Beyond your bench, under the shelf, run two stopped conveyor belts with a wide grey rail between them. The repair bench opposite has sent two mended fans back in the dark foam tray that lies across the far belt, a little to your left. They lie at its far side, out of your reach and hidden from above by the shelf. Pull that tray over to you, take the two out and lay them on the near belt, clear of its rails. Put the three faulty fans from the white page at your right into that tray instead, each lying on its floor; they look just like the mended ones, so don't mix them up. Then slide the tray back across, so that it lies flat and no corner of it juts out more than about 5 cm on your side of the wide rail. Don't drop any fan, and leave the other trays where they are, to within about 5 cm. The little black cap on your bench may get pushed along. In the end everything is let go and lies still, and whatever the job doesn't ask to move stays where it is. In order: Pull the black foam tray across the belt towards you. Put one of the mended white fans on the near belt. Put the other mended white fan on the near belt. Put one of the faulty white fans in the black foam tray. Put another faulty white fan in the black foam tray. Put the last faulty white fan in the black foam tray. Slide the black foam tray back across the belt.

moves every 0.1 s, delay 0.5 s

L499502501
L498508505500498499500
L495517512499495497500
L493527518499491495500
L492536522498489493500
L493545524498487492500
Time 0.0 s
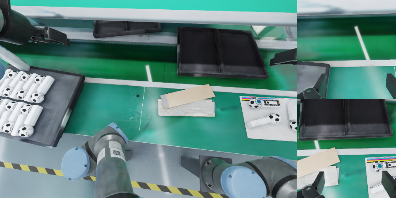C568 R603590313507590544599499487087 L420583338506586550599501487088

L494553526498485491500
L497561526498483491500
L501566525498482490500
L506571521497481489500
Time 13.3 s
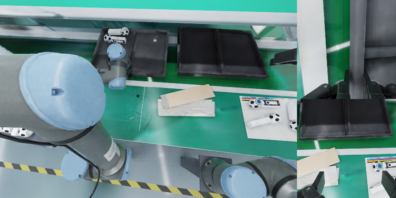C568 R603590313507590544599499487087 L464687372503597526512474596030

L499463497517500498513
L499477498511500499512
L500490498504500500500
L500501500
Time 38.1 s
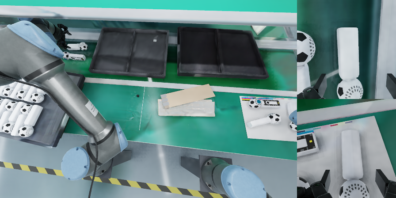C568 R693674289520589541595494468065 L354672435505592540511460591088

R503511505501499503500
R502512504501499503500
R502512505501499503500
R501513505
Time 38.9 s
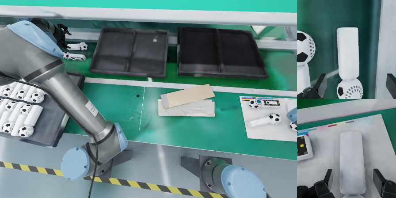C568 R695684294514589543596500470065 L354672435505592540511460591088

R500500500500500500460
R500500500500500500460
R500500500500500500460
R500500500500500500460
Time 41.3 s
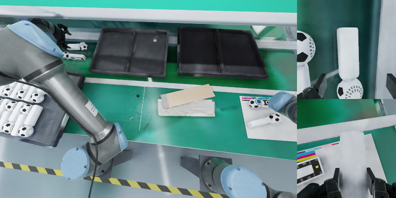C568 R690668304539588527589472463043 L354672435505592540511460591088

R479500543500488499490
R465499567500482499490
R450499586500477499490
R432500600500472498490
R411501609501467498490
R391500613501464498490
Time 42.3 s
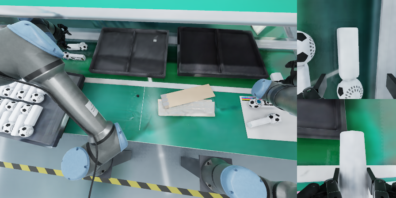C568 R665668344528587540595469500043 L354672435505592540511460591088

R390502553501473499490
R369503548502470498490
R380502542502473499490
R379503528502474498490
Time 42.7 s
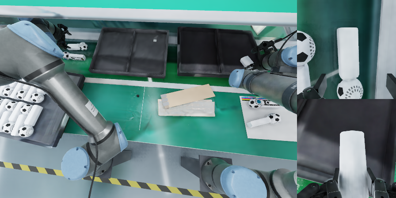C568 R630668374514586549588467533043 L354672435505592540511460591088

R366503519502472499490
R378503517502474499490
R385504504502476499490
R380504494503476499490
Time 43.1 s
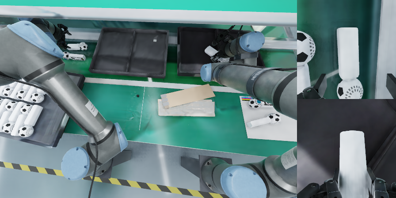C568 R585669392496585553570464562043 L354672435505592540511460591088

R391503494503478499490
R405503487502481499490
R409503482502481499490
R387504474502477500490
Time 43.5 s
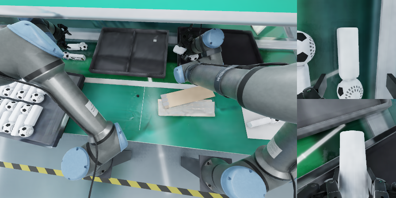C568 R549670398483584552551462577043 L354672435505592540511460591088

R417504477502483500490
R450502484501490500490
R478501492501496500490
R495500498
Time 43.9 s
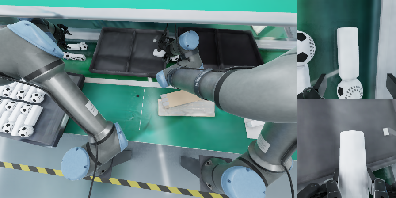C568 R507671394470583548526459588043 L354672435505592540511460591088

hold
hold
hold
R498507501494500500490
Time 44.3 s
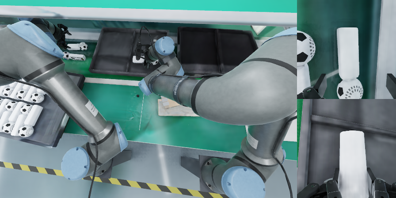C568 R485672387462582544512458590043 L354672435505592540511460591088

R496512501489500502490
R495515503485499503490
R495515502486500503490
R495515503486500502490
R495516502486500503490
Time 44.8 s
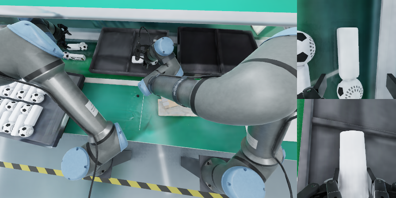C568 R484672387462582543512458590043 L354672435505592540511460591088

R495515503485500503490
R495515503485500503490
R495512503491500502490
R496511503496500501490
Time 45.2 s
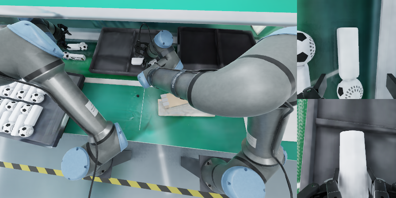C568 R482678388460587527513476596043 L354672435505592540511460591088

R498507502
R499504501
R500500500500500500516
R500499500500500500516
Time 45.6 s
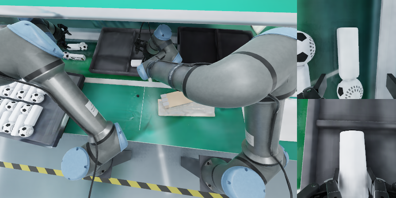C568 R480683389456589512513493599043 L354672435505592540511460591088

R500499500500500500516
R500498500500500500511
R510481501501493505500
R520464502501487510500
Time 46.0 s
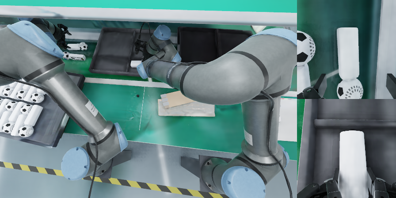C568 R480685389456589512513494599043 L354672435505592540511460591088

R528450503501482513507
R527450502501482513507
R517467502501488508506
R508484502501495504500
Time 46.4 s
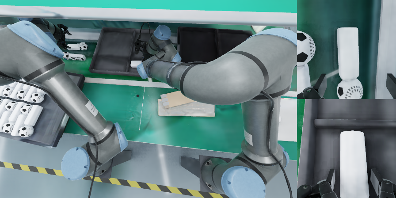C568 R480685389455589511512494599058 L354672435505592540511460591088

R500498501
hold
hold
hold
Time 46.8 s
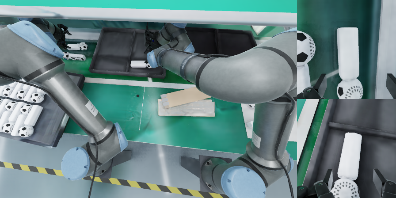C568 R490668390441581501491493599065 L354672435505592540511460591088

R508500502
R531501508501501498500
R567504515501502496500
R604506519502504494500
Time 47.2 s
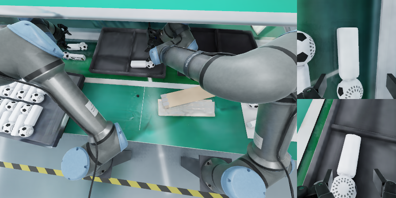C568 R490668390441581501491493599065 L354672435505592540511460591088

R635509516501505493500
R659509505501505491500
R608506500500503494500
R617505488500503494500
R636507472498503494500
R624506473498503495500
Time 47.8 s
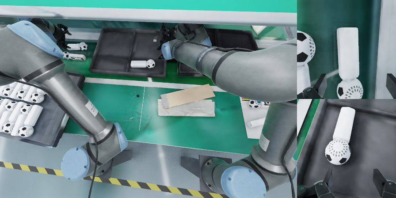C568 R522670396446584505495491599065 L354672435505592540511460591088

R620504460497502496500
R627504441497502496500
R614503446497502496500
R601502435497502498500
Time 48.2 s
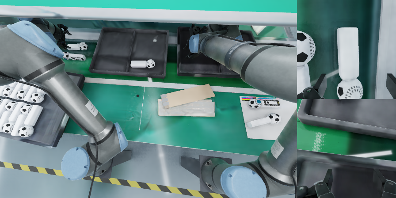C568 R570673392454589506499492600065 L354672435505592540511460591088

R600502421496501499500
R590501429497502499500
R573499427497501500500
R565499421496501502500
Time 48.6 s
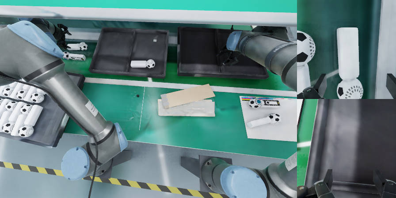C568 R615674373459591504501496600065 L354672435505592540511460591088

R579498394496501503500
R557498410497501503500
R538497430498501503500
R522498457
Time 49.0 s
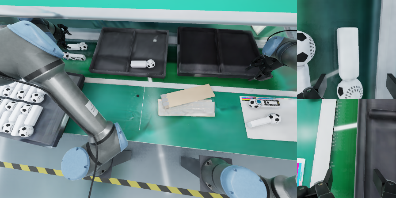C568 R641675351460592501502500600065 L354672435505592540511460591088

R509499481
R502500495
hold
hold
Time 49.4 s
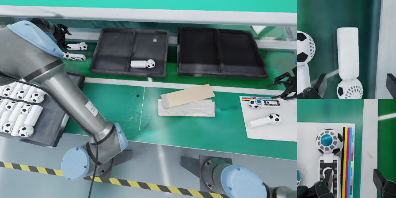C568 R665674317456590497504505600065 L354672435505592540511460591088

hold
hold
R497505499501500503500
R494510498502500506500
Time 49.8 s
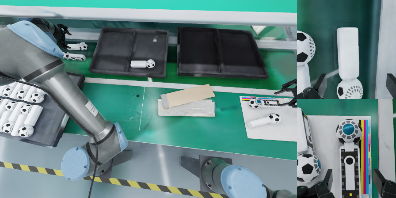C568 R667674312456590497504505600065 L354672435505592540511460591088

R495510498502500505500
R494511498501500505500
R494513498501500506500
R495511499501500506500
R495512499501500506500
R494511500501500506500
R494511499501500505500
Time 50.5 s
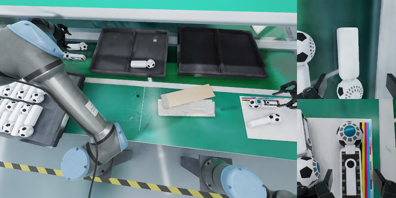C568 R666676312451587499503503600065 L354672435505592540511460591088

R494510500502500505500
R493512500502500506500
R494511500501500506500
R495510500500500503500
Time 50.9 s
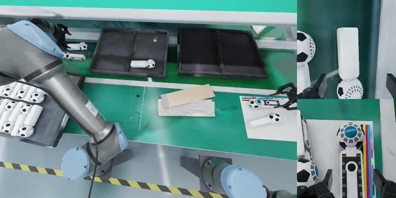C568 R664681312444583500503502600065 L354672435505592540511460591088

R496509501
R496508500
R497505500
R499502500500500501460
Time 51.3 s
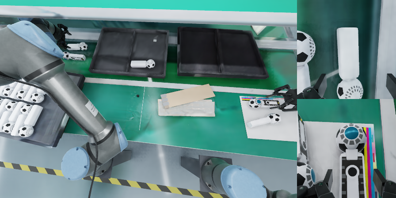C568 R661684311439579502503500600065 L354672435505592540511460591088

R499502500500500501460
R499502500500500500460
R500502500500500500460
R500502500500500500460
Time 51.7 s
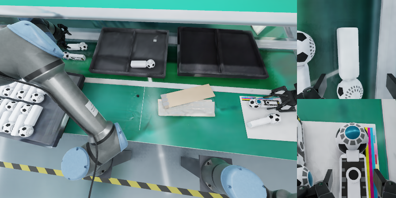C568 R660686312439579502503500600065 L354672435505592540511460591088

R500501500500500500460
R500501500500500500460
hold
hold
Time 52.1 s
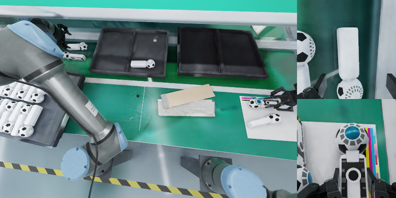C568 R660686312439579502503500600043 L354672435505592540511460591088

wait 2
R495488505500506498490
R489475509500512496490
R484463513501517495490
R484462513502516495490
R484463514502516494490
R484463514502516494490
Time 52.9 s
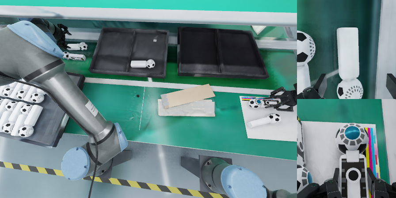C568 R660686312439579503504500600043 L354672435505592540511460591088

R490476509501511496490
R496489504501505499490
hold
hold
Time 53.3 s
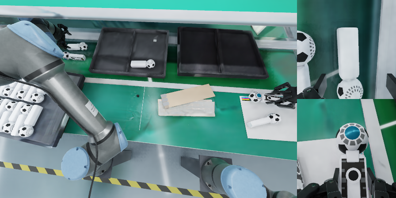C568 R654673316446583516524497597043 L354672435505592540511460591088

hold
hold
R498500507
R491500527499499500490
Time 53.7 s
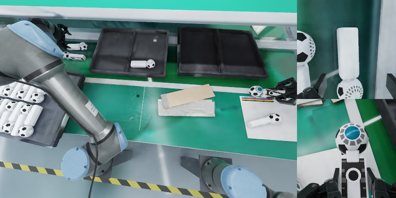C568 R652667319451584522533495594043 L354672435505592540511460591088

R478500557499498499490
R460501587499497499490
R438501608500496499490
R412502623500496501490
R434501582500497501490
R416503583500497502490
R388503587500496502490
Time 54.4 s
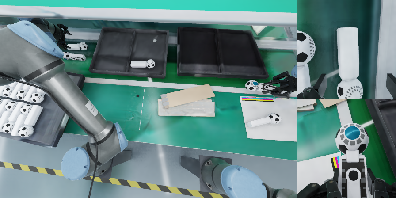C568 R646667335451585520531496595043 L354672435505592540511460591088

R397503579500496502490
R384504566499496503490
R362505560499496504490
R372504553499496504490
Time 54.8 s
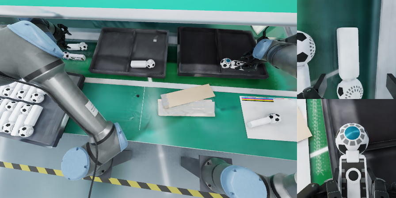C568 R622667368450585518528496596043 L354672435505592540511460591088

R371505535499496505490
R363505524498495505490
R375504520499496504490
R390505506498496504490
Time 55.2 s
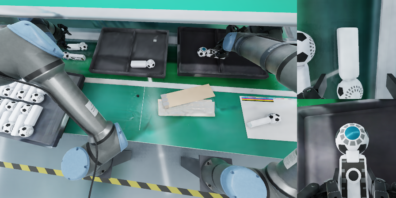C568 R575669399446583515522497597043 L354672435505592540511460591088

R398504498498497504490
R379504495497495505490
R424503493498498503490
R466502496
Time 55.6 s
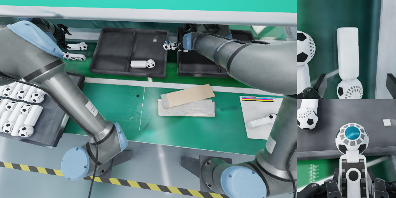C568 R526670410440580510517500599043 L354672435505592540511460591088

R491501498
hold
hold
hold
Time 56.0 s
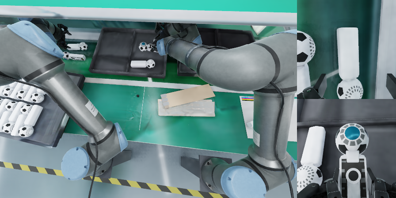C568 R493672409436577506513503599043 L354672435505592540511460591088

hold
R500506500501500499490
R500511500503499498490
R500515500504499498490
R500516500504499498490
R500516500503500498490
R500516500504500498490
